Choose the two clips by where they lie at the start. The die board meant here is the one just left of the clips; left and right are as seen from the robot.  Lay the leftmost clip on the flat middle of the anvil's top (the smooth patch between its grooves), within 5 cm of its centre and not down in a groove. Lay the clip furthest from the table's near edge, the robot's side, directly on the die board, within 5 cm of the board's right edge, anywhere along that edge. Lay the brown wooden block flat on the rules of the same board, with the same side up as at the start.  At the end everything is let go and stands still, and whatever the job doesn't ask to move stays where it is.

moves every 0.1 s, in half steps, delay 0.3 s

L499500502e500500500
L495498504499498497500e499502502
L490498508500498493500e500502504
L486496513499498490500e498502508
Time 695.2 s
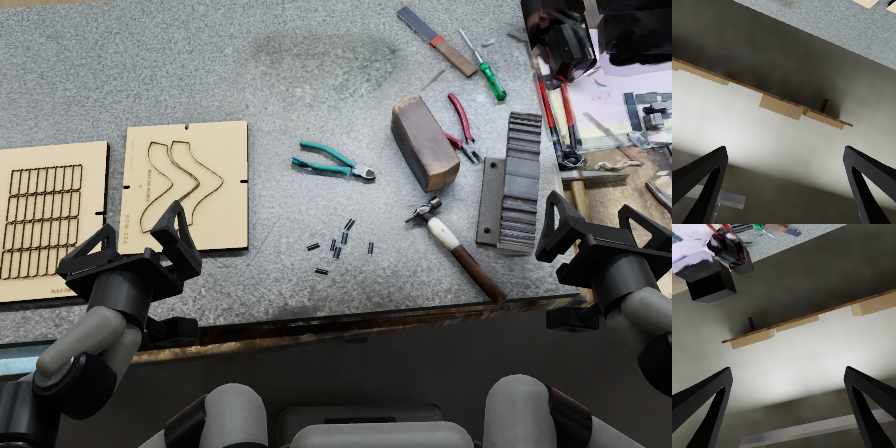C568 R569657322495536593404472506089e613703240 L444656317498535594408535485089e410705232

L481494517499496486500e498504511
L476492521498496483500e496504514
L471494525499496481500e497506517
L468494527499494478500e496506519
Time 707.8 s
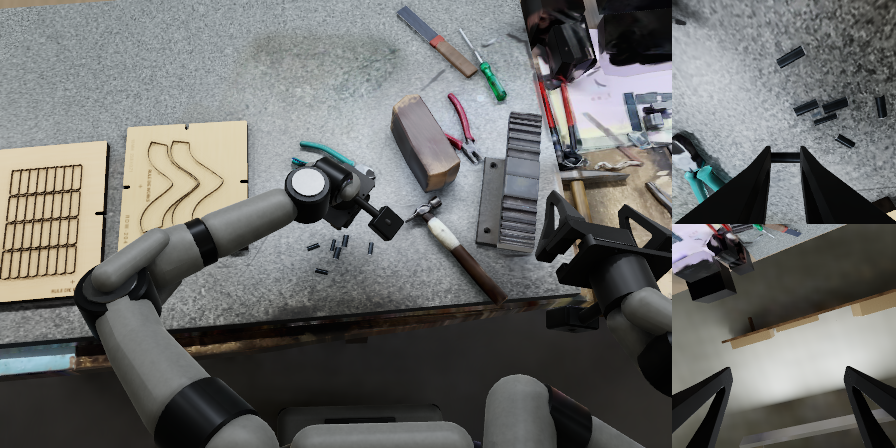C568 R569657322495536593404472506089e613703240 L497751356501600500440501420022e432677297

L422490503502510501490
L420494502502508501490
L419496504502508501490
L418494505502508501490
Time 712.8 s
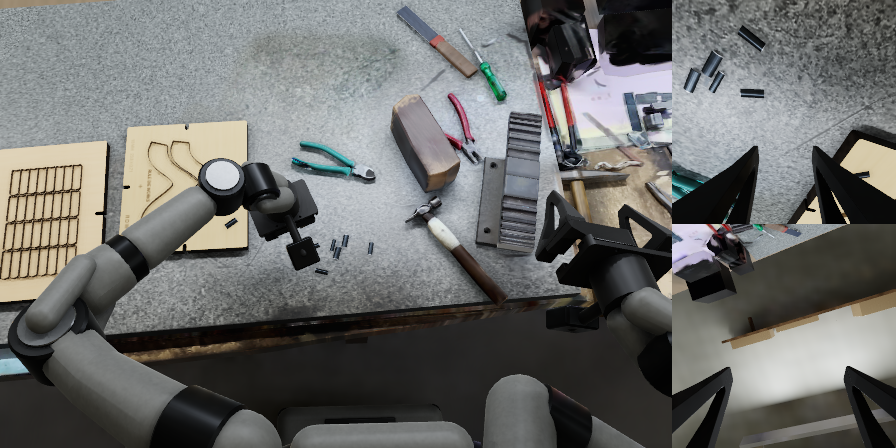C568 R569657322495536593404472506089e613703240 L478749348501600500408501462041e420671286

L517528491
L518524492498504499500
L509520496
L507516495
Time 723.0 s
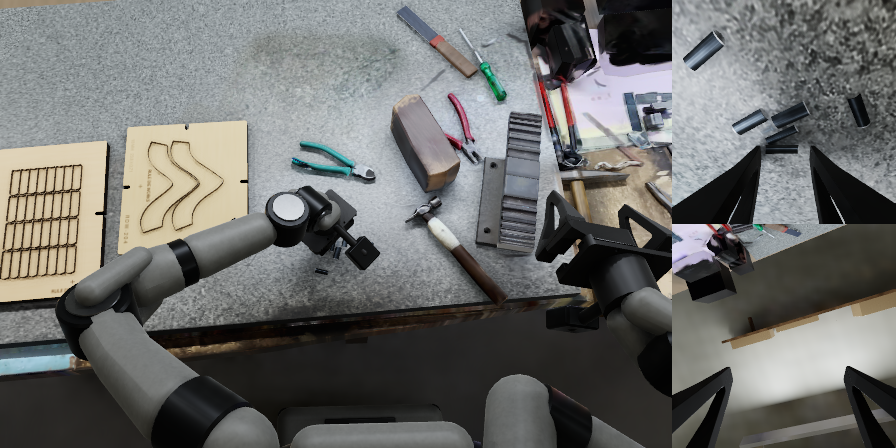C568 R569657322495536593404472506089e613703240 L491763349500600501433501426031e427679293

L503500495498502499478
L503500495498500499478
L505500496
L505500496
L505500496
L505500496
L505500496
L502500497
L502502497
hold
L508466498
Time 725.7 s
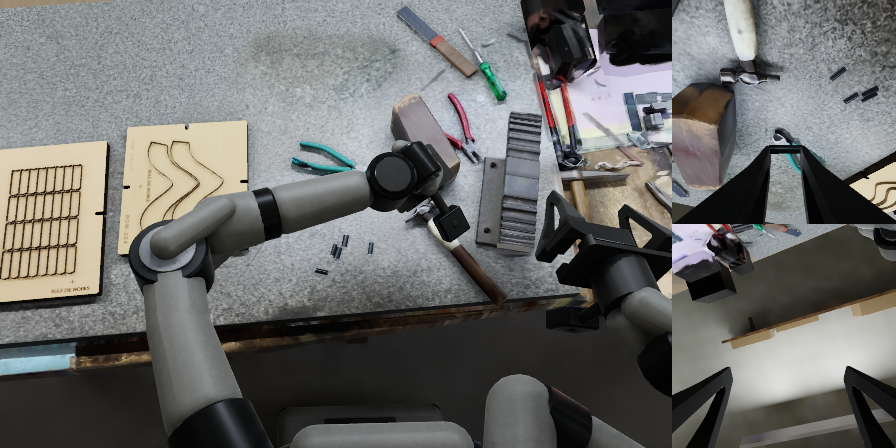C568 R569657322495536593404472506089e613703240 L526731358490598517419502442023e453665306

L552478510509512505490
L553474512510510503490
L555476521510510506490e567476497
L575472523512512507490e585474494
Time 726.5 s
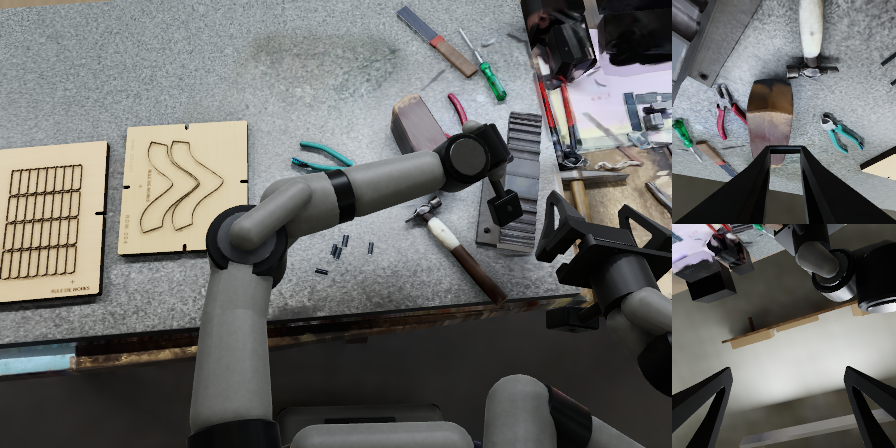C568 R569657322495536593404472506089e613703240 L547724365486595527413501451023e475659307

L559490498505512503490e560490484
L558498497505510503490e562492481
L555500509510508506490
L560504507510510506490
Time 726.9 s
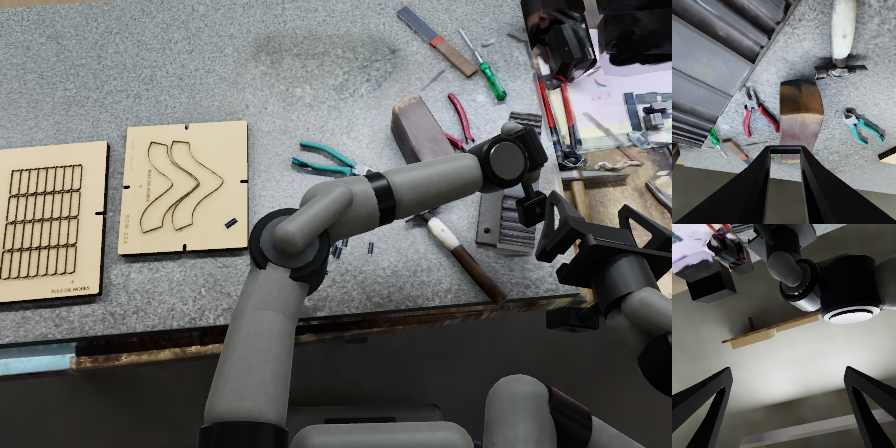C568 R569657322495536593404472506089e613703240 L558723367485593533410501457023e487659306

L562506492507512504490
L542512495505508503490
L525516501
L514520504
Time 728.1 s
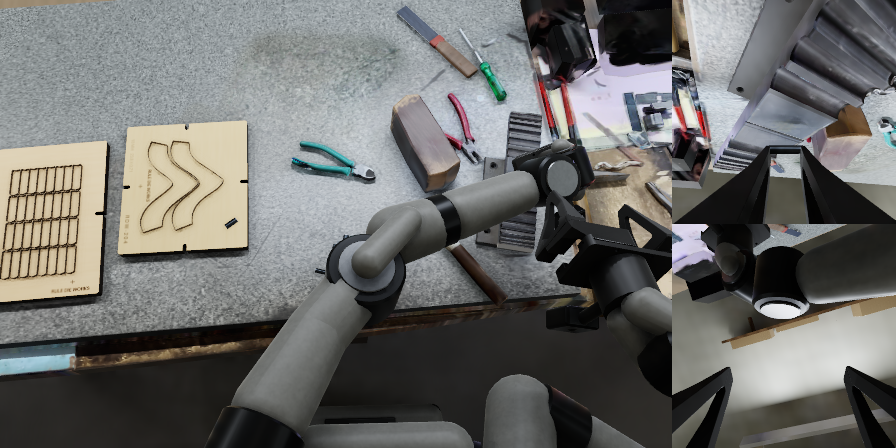C568 R569657322495536593404472506089e613703240 L574730367484591538407499462023e506665301

L502498504
L502496504
L501496503
L501496503
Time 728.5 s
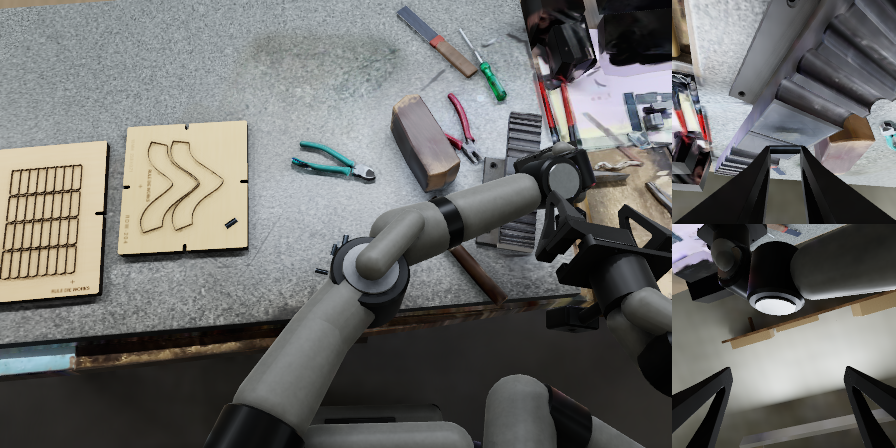C568 R569657322495536593404472506089e613703240 L575732367484591538407499462023e507666301

hold
hold
hold
hold
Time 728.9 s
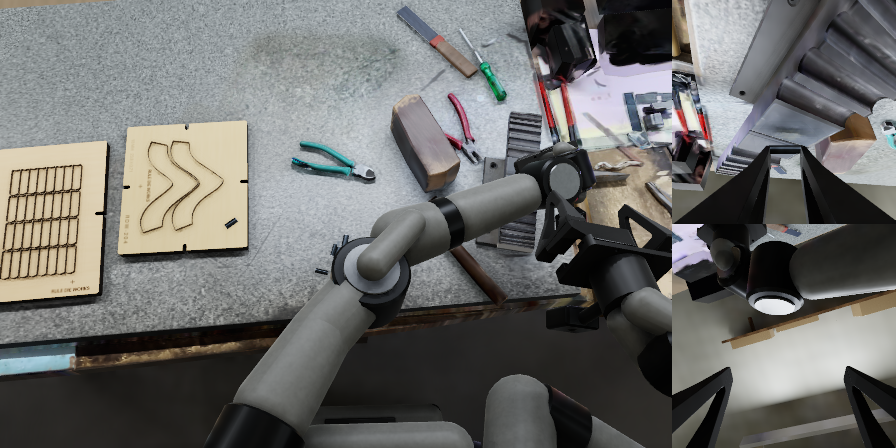C568 R569657322495536593404472506089e613703240 L575732367484591539407499463023e507666300

L500502500
L500504500
L500504500500500500514
L500502500500500500514
L500502500500500500513
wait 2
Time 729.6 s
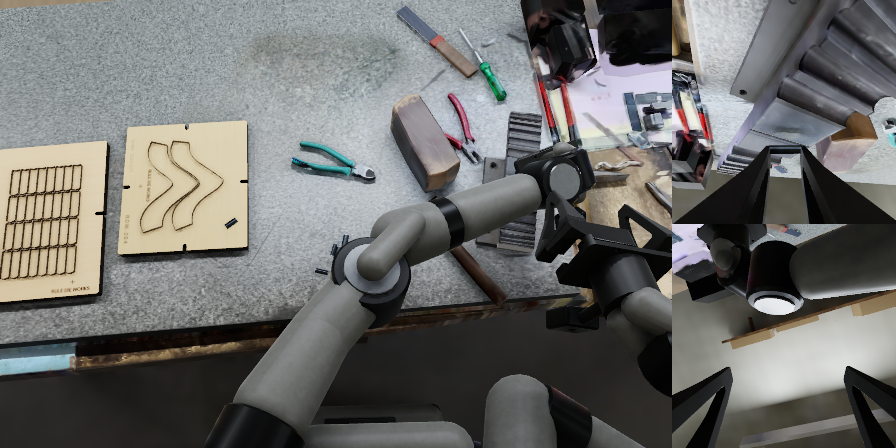C568 R569657322495536593404472506089e613703240 L575732368484591539407499463028e507666300

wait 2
L485468510500500500509
L470436520500498500509
L449442535503496499536
L433470547504496500532
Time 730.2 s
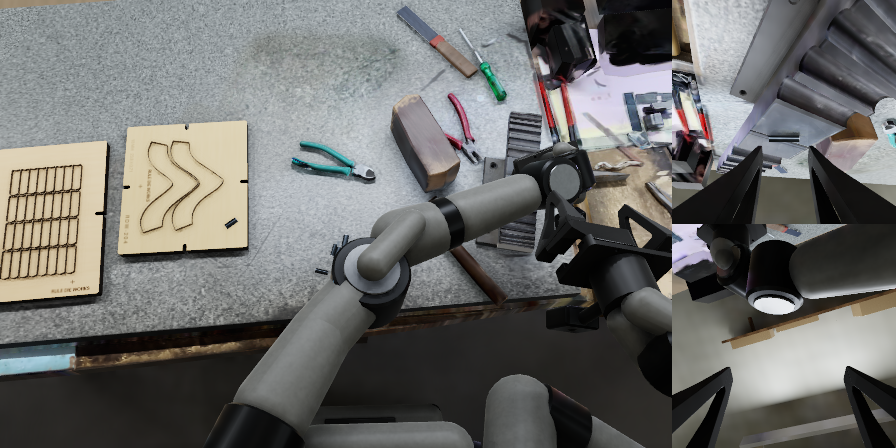C568 R569657322495536593404472506089e613703240 L575731368484591539407499464037e507665301

L429490546502496501519
L448494534
L451494532502498501516
L449498533502500501516
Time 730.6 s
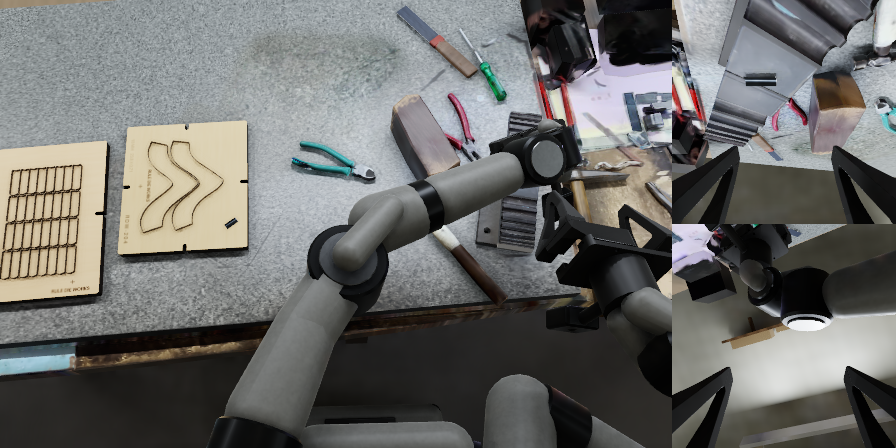C568 R569657322495536593404472506089e613703240 L566723374484590540407500463072e500661303

L438498538503500499510
L446498533
L446502533502496501500
L448504534
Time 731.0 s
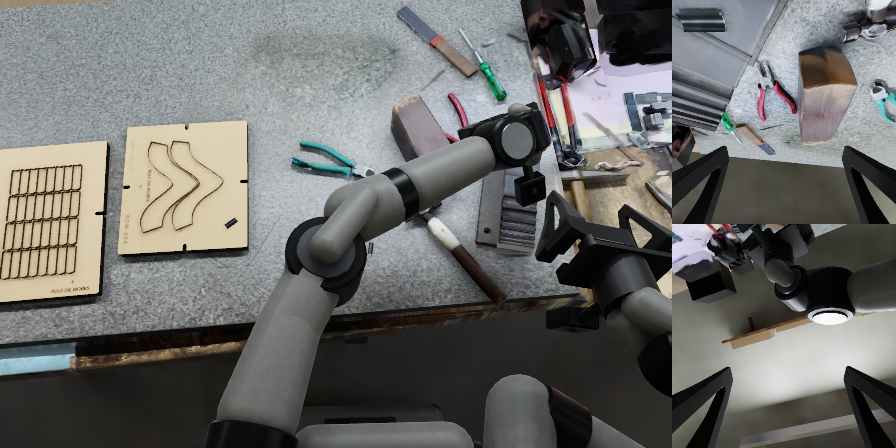C568 R569657322495536593404472506089e613703240 L555723381483589542407500462089e494660305

L443508538502498501500
L444506537
L457518526
L476526514
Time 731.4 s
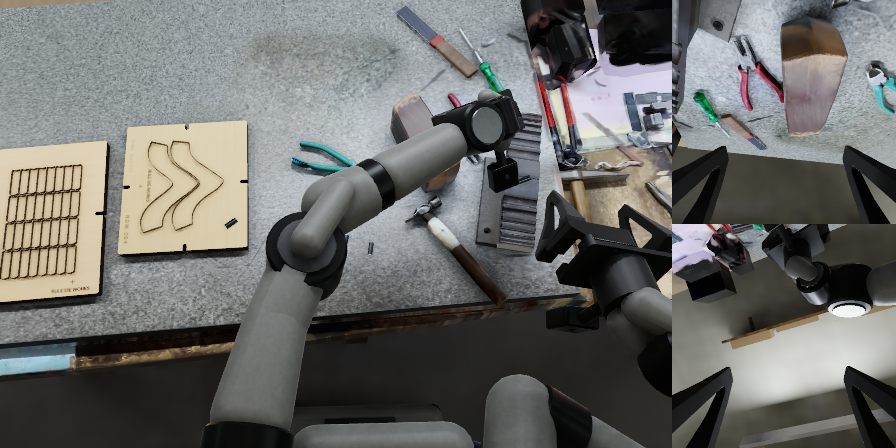C568 R569657322495536593404472506089e613703240 L546723388483589543408500462089e489660306

L483530509
L485522510502500501500
L486516508
L490514506
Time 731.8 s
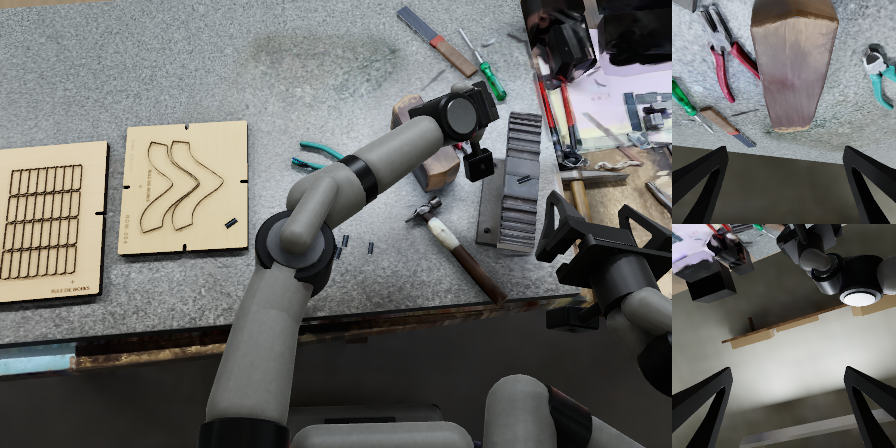C568 R569657322495536593404472506089e613703240 L540727391482588543408500460089e486661307

L490512506
L490512506
L489512507
L486512508
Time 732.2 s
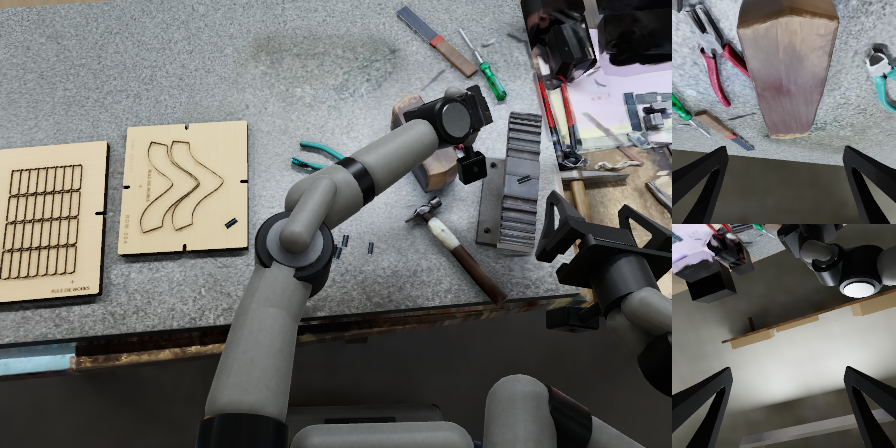C568 R569657322495536593404472506089e613703240 L538731392482588544408500461089e486663308

L490508506
L496502502
hold
hold
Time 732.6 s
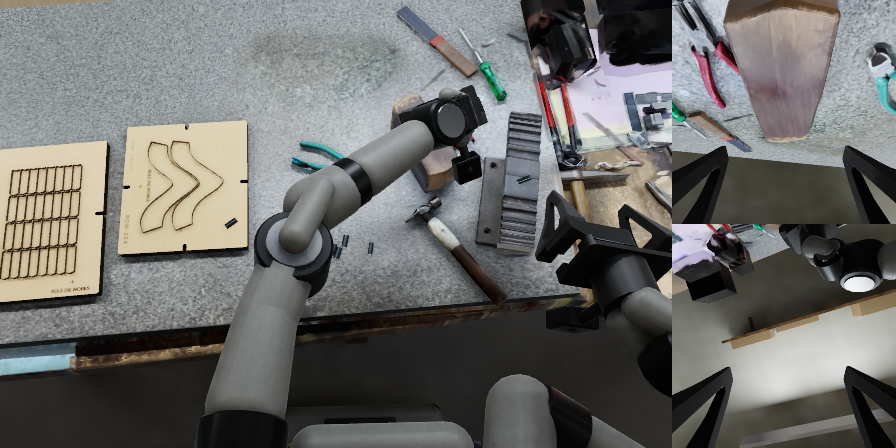C568 R569657322495536593404472506089e613703240 L537733393482588544408500461089e486664308

hold
hold
L499528502498498499500
L499552502
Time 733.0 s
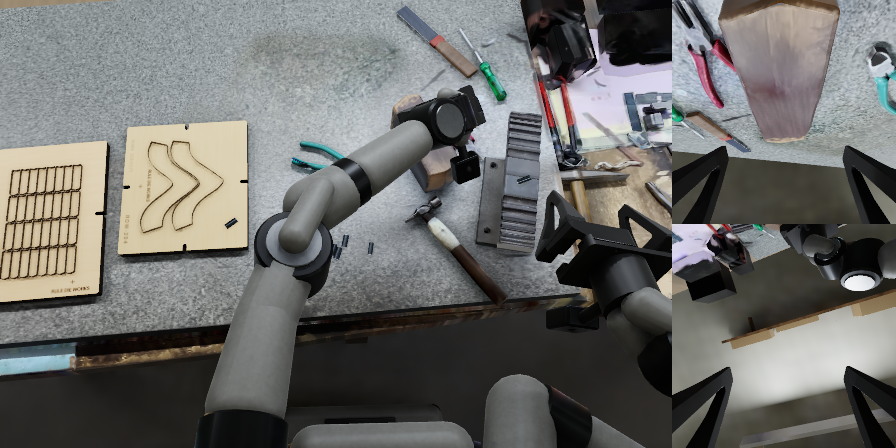C568 R569657322495536593404472506089e613703240 L536733394481588544408500460089e486665308

L502560501498496499500
L506536497
L508526498
L504524500
L503528499
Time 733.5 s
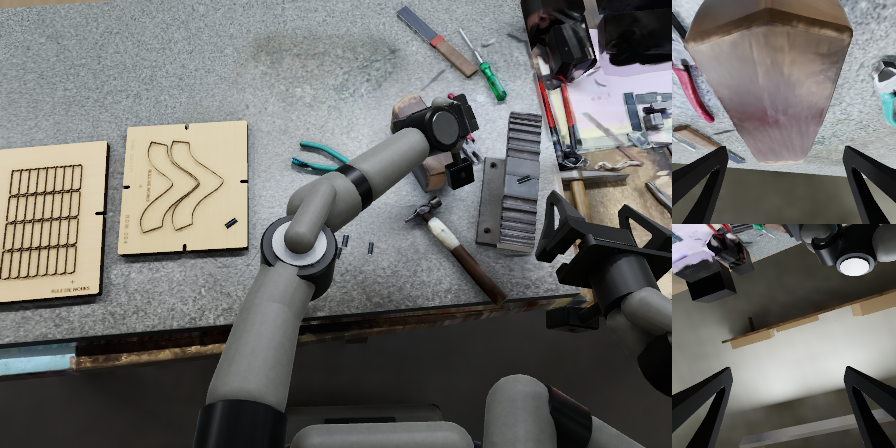C568 R569657322495536593404472506089e613703240 L535741394480588542409500459089e487669309

L500524500
L500518500
L502516501
L502514501
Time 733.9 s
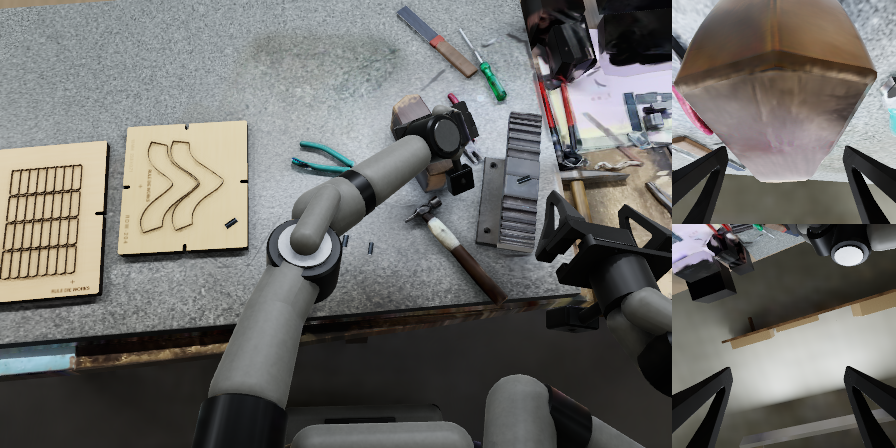C568 R569657322495536593404472506089e613703240 L536746394481588543409500459089e488671309

L502514501
L502514501
L502510501
L503504499501500498460
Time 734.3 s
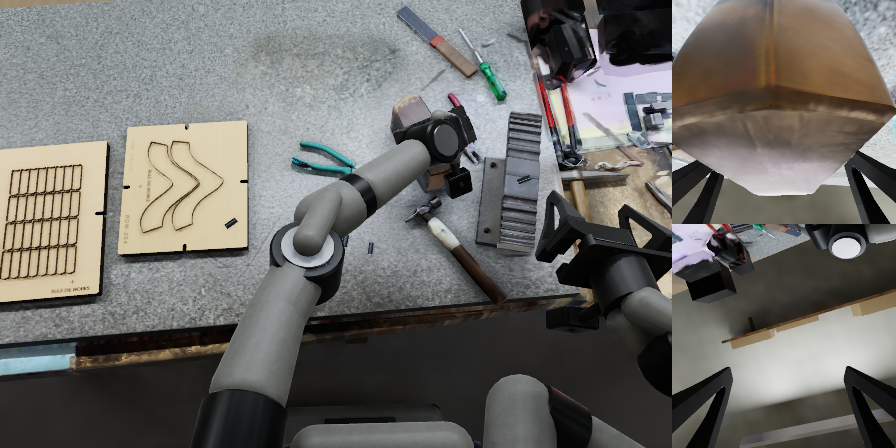C568 R569657322495536593404472506089e613703240 L535749394481588543409500459089e489673309

L502500501501500498460
L502498501500500500460
L499498502500498500460
L496500502500498500460
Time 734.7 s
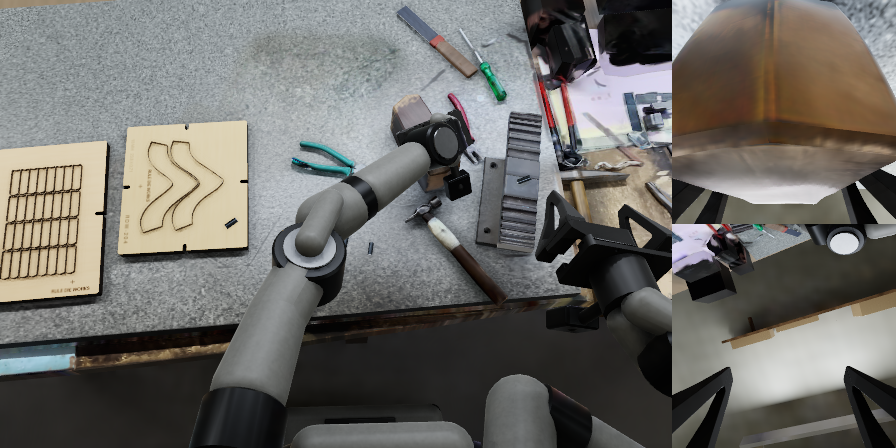C568 R569657322495536593404472506089e613703240 L536751394481588543409500459070e490674309

L497500501500498500460
hold
hold
hold
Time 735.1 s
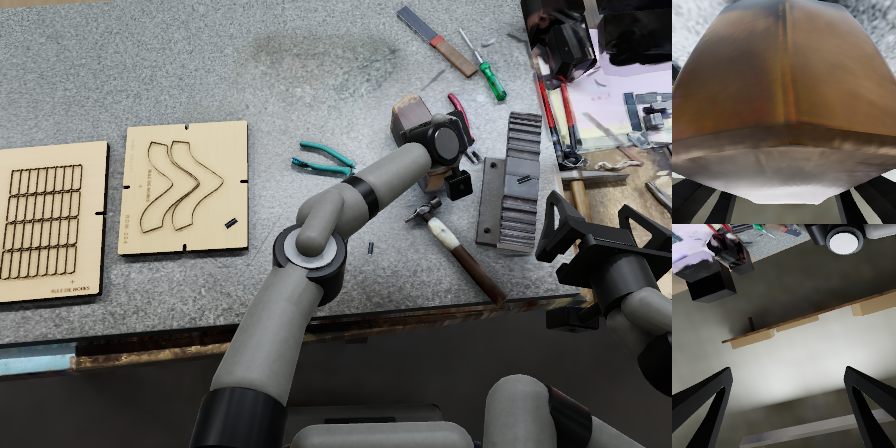C568 R569657322495536593404472506089e613703240 L536751394481588543409500459064e488673309

hold
L492466490
L484432484
L455412483503506502490
L422404494509508501490
L403438499506506501490
L400464509506502501490
L415476503504506500490
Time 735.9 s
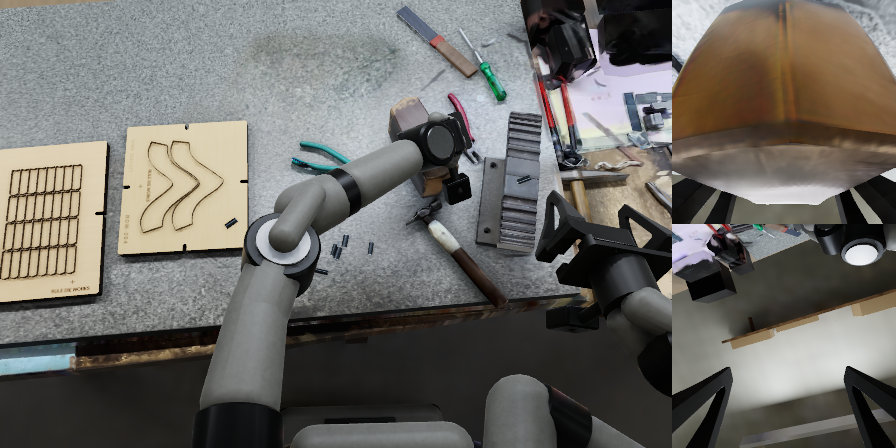C568 R569657322495536593404472506089e613703240 L533742388483590541407499462064e480667309

L459480499504506498490
L462478501504506498490
L453480498504508498490
L430480496504510500490
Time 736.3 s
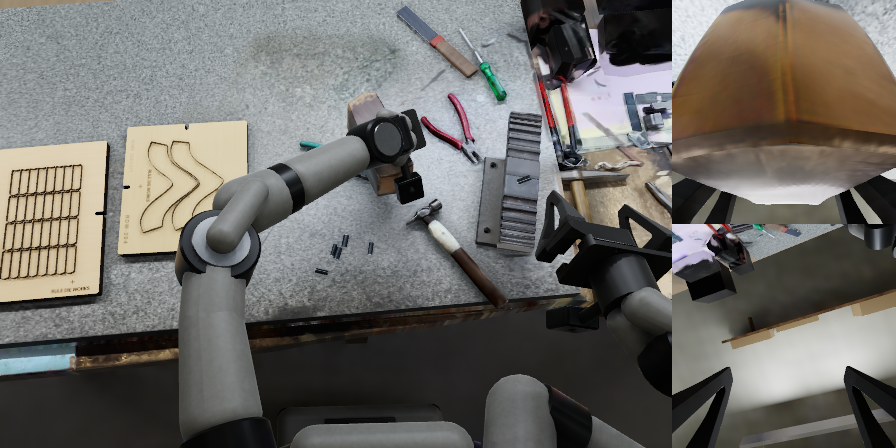C568 R569657322495536593404472506089e613703240 L513739387482589542407498463064e464659306

L442480508
L447476508504504500490e459488483
L451476501505508499490e455486478
L438480496505510496490
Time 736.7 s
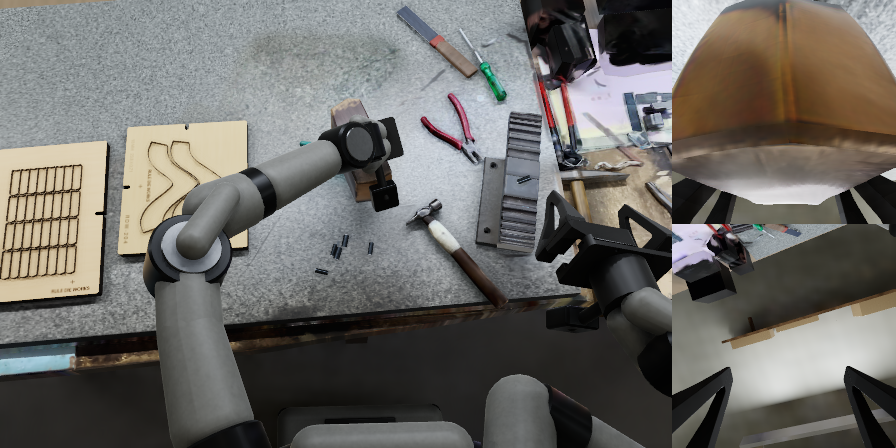C568 R569657322495536593404472506089e613703240 L504739385484589542405499468064e457656303

L447484504
L443478506504502500490
L447474504505508499490
L438478499504510498490
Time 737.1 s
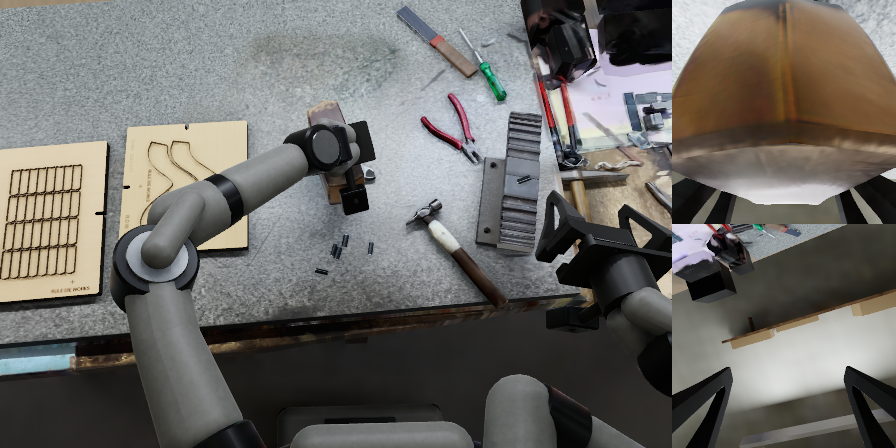C568 R569657322495536593404472506089e613703240 L490739383486589543404499471064e448654299

L450480503
L446478505506504501490
L445476503505508499490
L434478498503510499490
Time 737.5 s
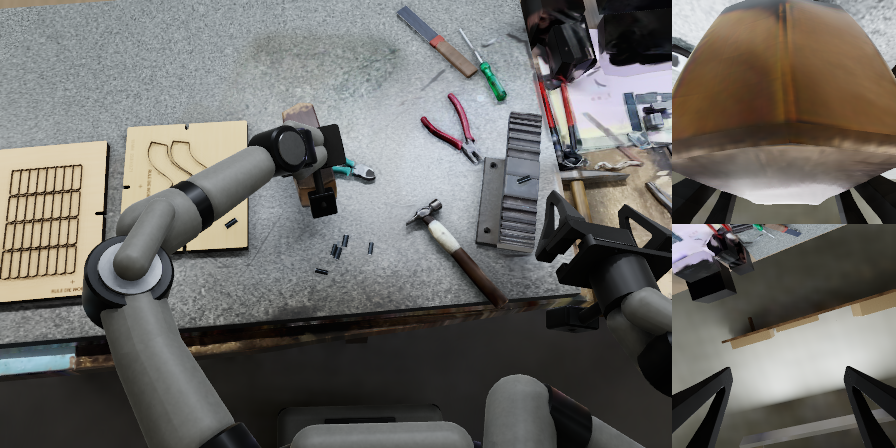C568 R569657322495536593404472506089e613703240 L481739382488590543403499475064e443653296

L447478504
L448476506506502501490
L447474504505506499490
L434478498504510498490
